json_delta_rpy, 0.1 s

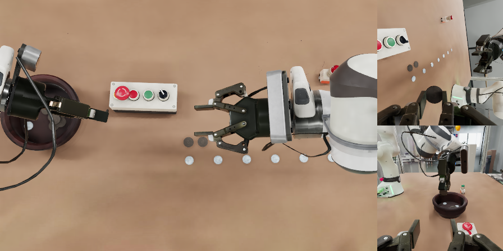R 395 -146 263, -1 96 -27, 100 2 2, 50. L 407 61 231, -13 -89 -44, -17 -42 89, 27. Camera 267 -113 892, 18 -2 -98, 2 -100 2

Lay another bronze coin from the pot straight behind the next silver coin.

{"right": {"position": {"x": 0.7, "y": 6.9, "z": 0.7}, "rotation": {"roll": 2.4, "pitch": 0.1, "yaw": -0.2}}, "left": {"position": {"x": -0.3, "y": -10.7, "z": 1.5}, "rotation": {"roll": -2.4, "pitch": 1.1, "yaw": 1.1}, "grip": 0.00}}
